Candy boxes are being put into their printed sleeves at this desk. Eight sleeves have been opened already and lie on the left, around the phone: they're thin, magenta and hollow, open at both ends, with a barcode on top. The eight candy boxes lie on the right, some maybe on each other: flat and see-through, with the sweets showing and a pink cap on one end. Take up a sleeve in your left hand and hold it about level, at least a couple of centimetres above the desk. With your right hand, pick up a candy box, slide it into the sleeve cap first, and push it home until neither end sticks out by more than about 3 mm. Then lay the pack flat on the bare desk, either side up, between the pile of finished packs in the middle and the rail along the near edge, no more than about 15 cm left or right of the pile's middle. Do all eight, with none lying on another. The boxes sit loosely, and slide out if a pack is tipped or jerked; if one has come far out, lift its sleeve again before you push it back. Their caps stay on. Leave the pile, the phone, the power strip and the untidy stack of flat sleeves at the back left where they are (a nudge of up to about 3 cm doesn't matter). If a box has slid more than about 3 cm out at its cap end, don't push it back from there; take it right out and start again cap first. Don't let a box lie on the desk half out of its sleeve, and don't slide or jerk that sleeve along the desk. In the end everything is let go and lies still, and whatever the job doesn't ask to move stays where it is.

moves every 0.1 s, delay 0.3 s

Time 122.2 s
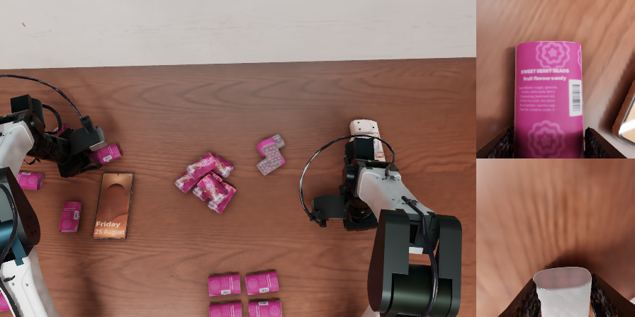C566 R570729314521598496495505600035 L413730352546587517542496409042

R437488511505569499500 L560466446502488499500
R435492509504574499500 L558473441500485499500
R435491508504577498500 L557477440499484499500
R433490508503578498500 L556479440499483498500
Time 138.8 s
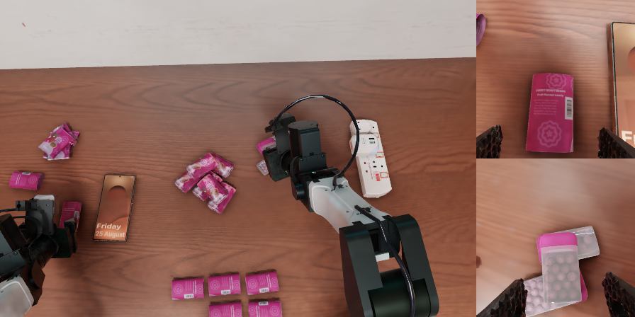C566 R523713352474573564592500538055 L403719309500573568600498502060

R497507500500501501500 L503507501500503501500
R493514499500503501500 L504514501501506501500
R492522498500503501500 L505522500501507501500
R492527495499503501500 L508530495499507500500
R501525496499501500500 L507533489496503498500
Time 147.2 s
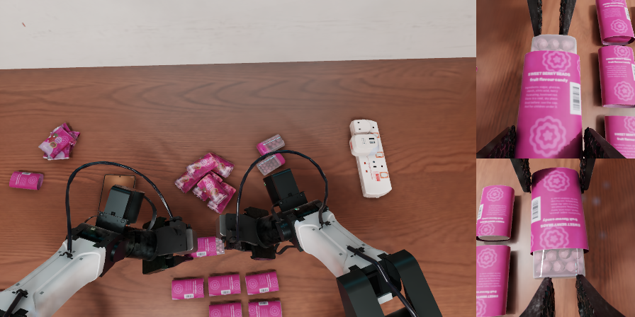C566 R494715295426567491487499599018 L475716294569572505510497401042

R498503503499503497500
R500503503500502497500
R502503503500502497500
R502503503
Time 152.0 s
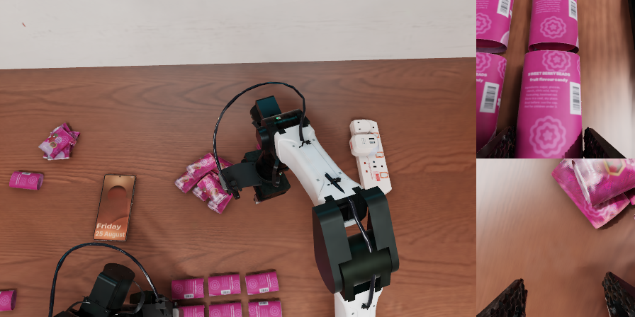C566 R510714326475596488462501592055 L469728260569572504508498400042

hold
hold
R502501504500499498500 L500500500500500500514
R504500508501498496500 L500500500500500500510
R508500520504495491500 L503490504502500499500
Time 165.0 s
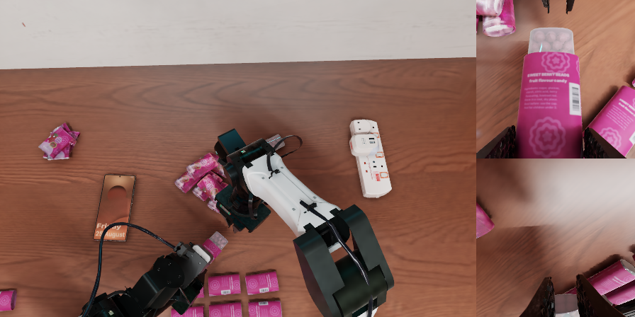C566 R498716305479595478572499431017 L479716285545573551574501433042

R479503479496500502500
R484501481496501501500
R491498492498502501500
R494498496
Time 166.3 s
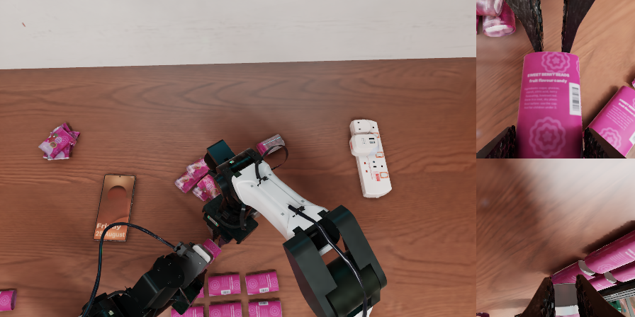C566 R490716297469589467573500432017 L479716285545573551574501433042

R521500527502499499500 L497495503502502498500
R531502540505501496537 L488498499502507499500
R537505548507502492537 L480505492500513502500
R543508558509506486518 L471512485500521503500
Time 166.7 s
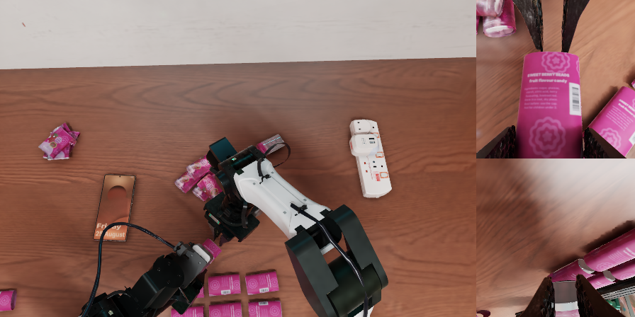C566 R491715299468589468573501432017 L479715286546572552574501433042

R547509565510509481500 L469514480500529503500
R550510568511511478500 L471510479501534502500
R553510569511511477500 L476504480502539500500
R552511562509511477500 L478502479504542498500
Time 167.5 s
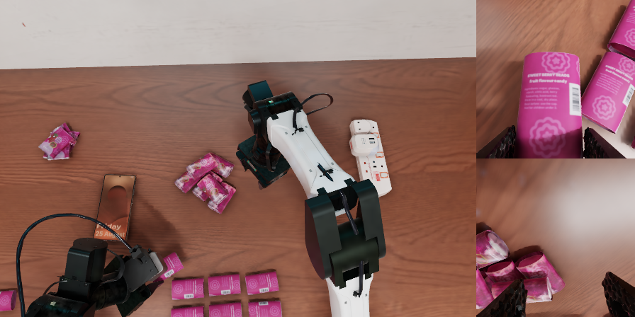C566 R511711335485599492561503421055 L456720280556578529551494414042

R507510506499501495500 L483507500518531497500
R506510506499501496500 L495514496513522496500
R506510506499501496500 L506518491507514495500
R506511505499500496500 L509517491503508495500
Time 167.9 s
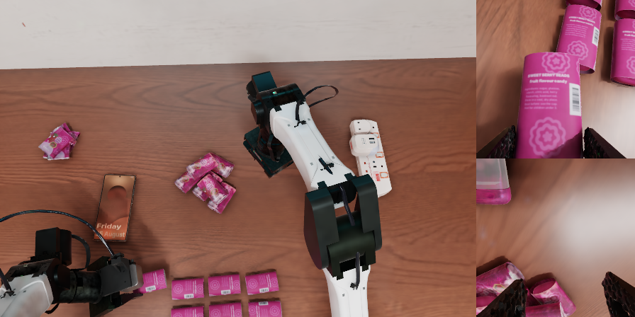C566 R515712340492600497558502419055 L448722276566575509522492403042

R506511505499500496500 L509514487498504495500
R506510503498500497500 L508508488497503495500
R504507502 L508503490498502495500
R502503502 L508501490498502495500
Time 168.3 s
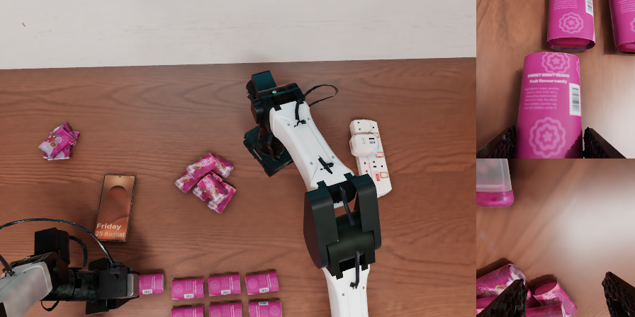C566 R516712341493600497558501418055 L446727276567574507509501400042

L508501490497502495500
L507500490497501495500
L507500491497501495500
L506500493498501496500
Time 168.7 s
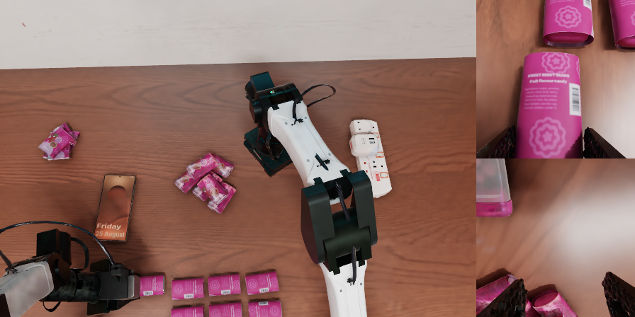C566 R516714342495600496558500418055 L446729276567574506508501400042

L504500496
L502500497
hold
hold
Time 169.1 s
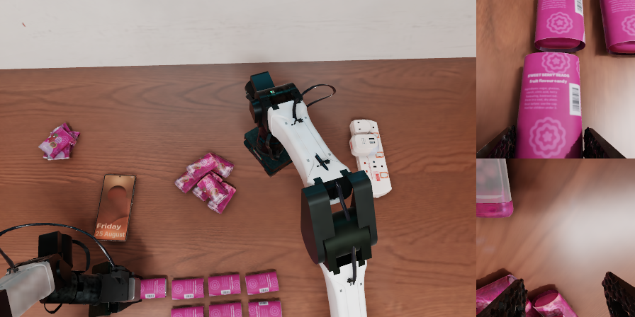C566 R516714342495600496558500418055 L448729274570571504507499400042

hold
hold
R503499504501501499500 L500500500500500500514
R505499508502501497500 L500500500500500500510
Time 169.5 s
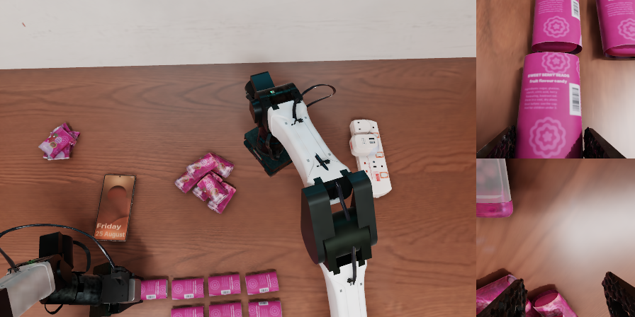C566 R516714342495600496558500418055 L448729274571571504506499400042

R511500517503503495500 L499493505502500501500
R518500524504505492500 L498487510504500501500
R523501529504506491500 L494477513504496501500
R527501531505507489500 L490469518506493502500
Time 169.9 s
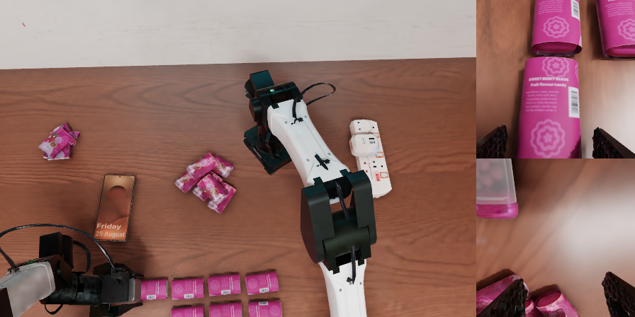C566 R516714344496600498558500418055 L448729274571571504506499400052

R527501531505508489500 L483474521505479501509
R526501530505508489500 L476482523504465501509
R521505524505507491500 L467490522500451500500
R518510518504506493500 L462495519496443498500
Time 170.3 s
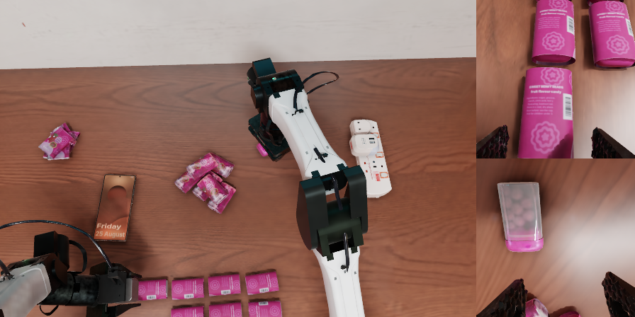C566 R520714351503600501555500417055 L448724273571570504507498400052

R513514509502504495500 L457496519495438495500
R509517505501503497500 L454497517494436492500
R507513502501503498500 L453498513494435491500
R507511496498503498500 L451499510494434489500
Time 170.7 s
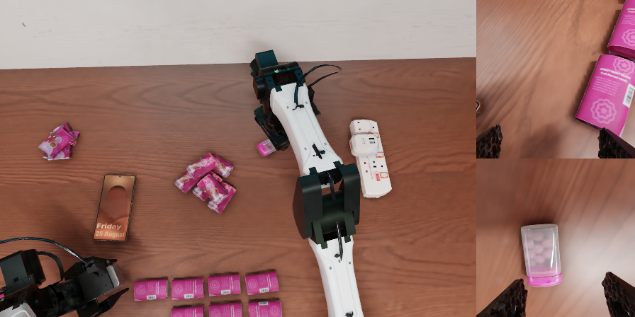C566 R525715360512599505551499414055 L437719281556570544553510416060

R507507496498503498500 L446499506495431489500
R507504498499502498500 L440499504497429490500
R507504498499502498500 L435501498498427492500
R506504498499502498500 L430502493498425494500
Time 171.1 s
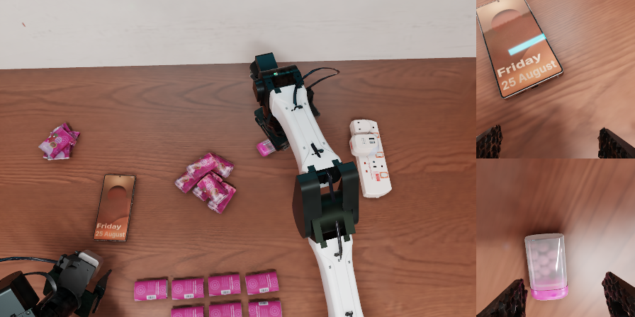C566 R525718361512599507551500414055 L425717286524566571591509460060

R506504498 L426494490502423496500
R504504498 L424485488505422499500
R503503498 L422480480507421502500
R501502499 L421473477510420506500
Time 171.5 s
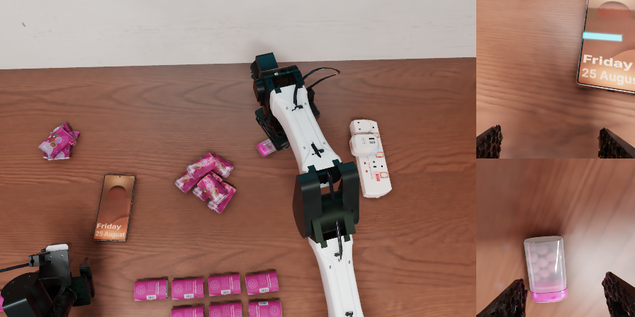C566 R526718361513599507550499413055 L411718286485568571598502520060

L425473472511423509500
L431474468510425511500
L446480470510437511500
L460486475510449511500
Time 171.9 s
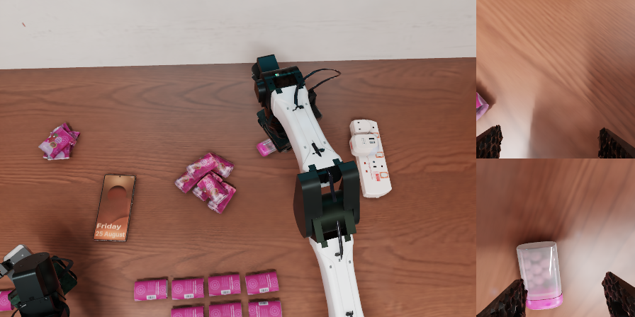C566 R527719360515599505549498413055 L393720279445573540563504578060

L473489485511466510500
L480490493510478510500
L485487499508487510500
L487486500505491509500
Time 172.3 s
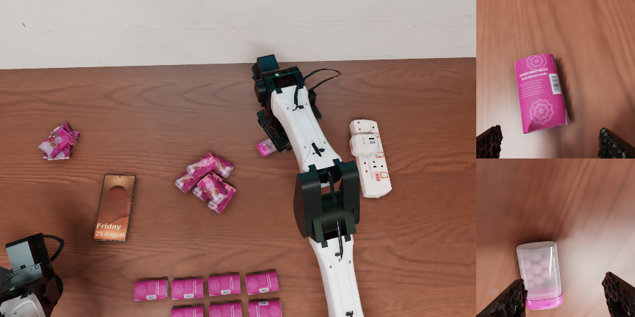C566 R527719360515599505549498413055 L382721270431572504515509598060

L488486500504492508500
L488486500503493508500
L488486501503494508500
L488485501503494508500
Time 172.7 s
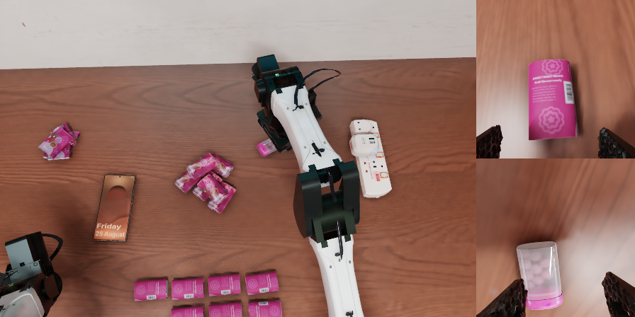C566 R527719360515599505549498413055 L380722268429571498501504600060

L490486502503495507500
L493489501502497505500
L496494500501498503500
L498497500
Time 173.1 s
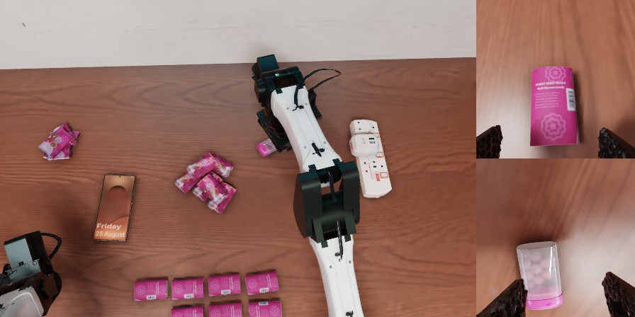C566 R527719360515599505549498413055 L379720268427568496498503600060

L499498501
hold
hold
hold
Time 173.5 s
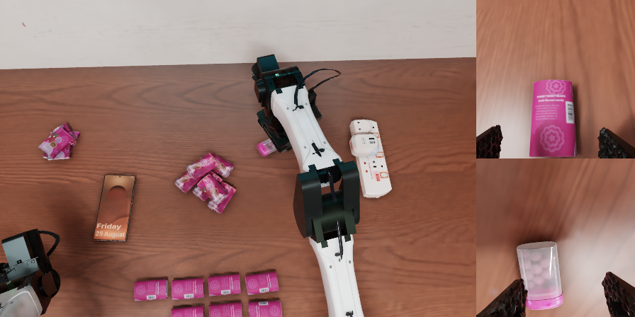C566 R527719360515599505549498413055 L377719268425566495495502600060

R499508505 L503511498498501499500
R498517510 L507523496497501499500
R498524512499498500500 L508533493495500498500
R498526512498495500500 L509538488494500498500
R499519509499498500500 L504530491496498499500
R499512506500501501500 L500522493498497499500
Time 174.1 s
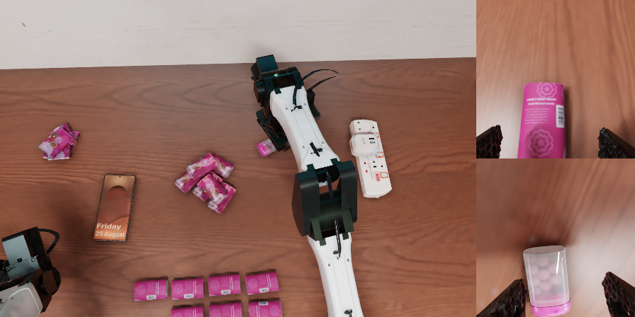C566 R527722363514599506549498413055 L377720270424565496495499600060

R500504502 L500515492498498499500
L502510492497499499500
R500498499 L503508490496500499500
R500498499 L503507490496500499500
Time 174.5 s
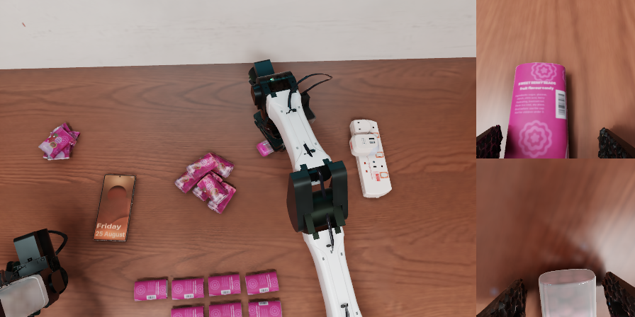C566 R526730366515599506550498413055 L376728271424565495493499600060

R500498499 L503507490496500499500
R500498499 L503507490496500499500
L503507490496500499500
R499498500 L503505493497500499500
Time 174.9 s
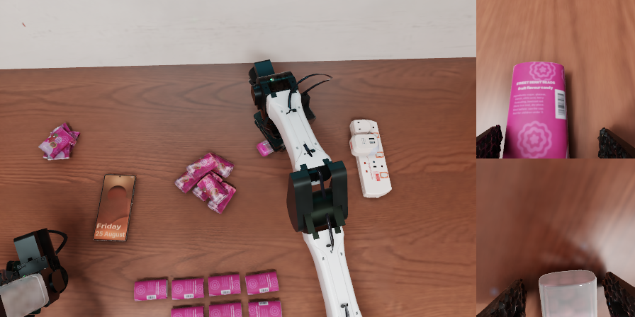C566 R526730366515599506550498413055 L376728271424565495492498600060

R499498500 L502502496
hold
hold
hold
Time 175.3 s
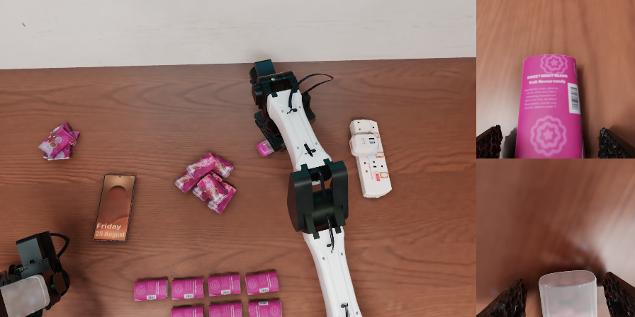C566 R526730366514599506549498413055 L377730269424565493492501600060

hold
hold
hold
hold
hold
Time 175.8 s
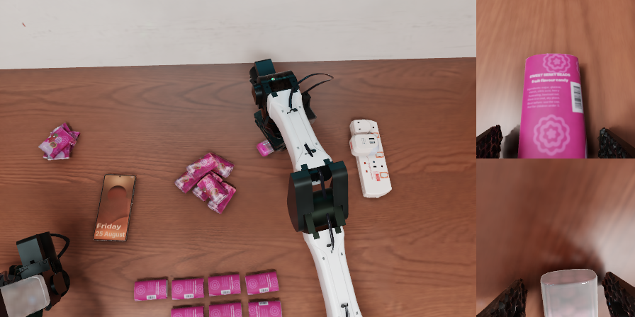C566 R526730366514599506549499413055 L377730269425565493492502600060

R500500499500500499476 L500500501500500500476
R500500499500500499476 L500500501500500500476
R501499497499500499488 L498494506502500501489
R501497494498500499495 L496487511504500501495
R496487490499498499495 L502480515504506500495
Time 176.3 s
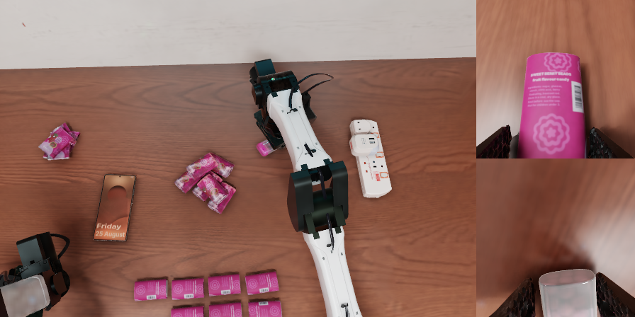C566 R526730366514599506549499413039 L377730269425565493492502600045

R490477485500497499495 L509472521504511499495
R486473476501496500505 L531476518502526499505
R483468471504495501500 L550484515501538498500
R477468465505494503500 L566491510500548498500
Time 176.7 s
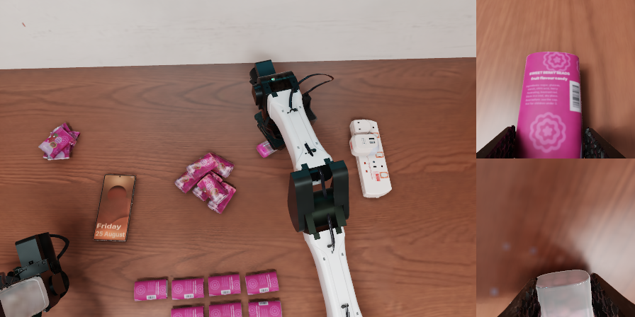C566 R527730364514599503549496413035 L378727268425565492493503600042

R474470461504494504500 L572494510500551499500
R474477459503494504500 L576492516503554499500
R475482458503494503500 L578492516503554498500
R476484458503494503500 L581491514502555497500
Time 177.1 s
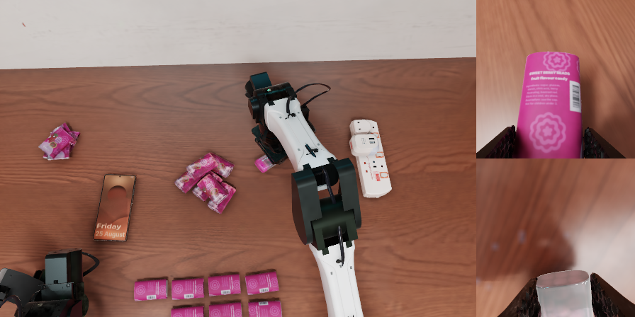C566 R524725352514599502552494415035 L394721271428565524535503594042

R477483458503494503500 L583492512501556498500
R477482459504494503500 L584491510500557499500
R478483460504494503500 L585491508499559501500
R478484460504495503500 L582495505497560505500
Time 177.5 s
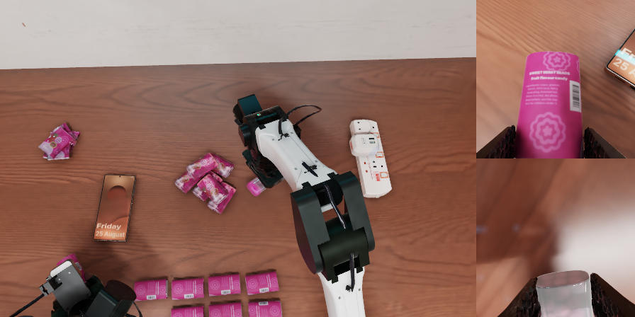C566 R519723336513599501558494419035 L420718277461565565585499552042

R478485459503495503500 L581500502496563509500
R477486459503495503500 L586498501498567511500
R477487460503495504500 L592493501501570510500
R478488475504498502500 L585491498501565507500
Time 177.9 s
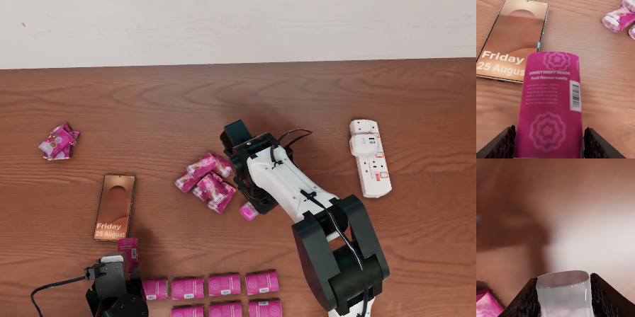C566 R514720320512599502563494423035 L447713284505561579600492499042

R480489489505500501500 L578487496503559503500
R479492496505502500500 L550498491501540501500
R477492497505501500500 L528505490499524499500
R481492501505501500500 L515502493499513498500
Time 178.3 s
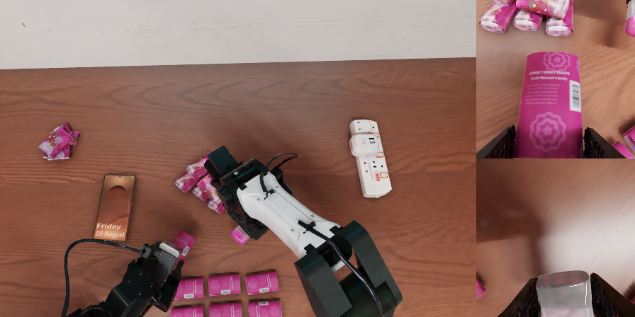C566 R509718308511599503567495426035 L469714288541566563584500446042

R487492505504501501500 L510499496500508497500
R493493508504501501500 L508496497501507497500
R495494507503500500500 L507497497500506498500
R495494507503499500500 L506498496500505498500
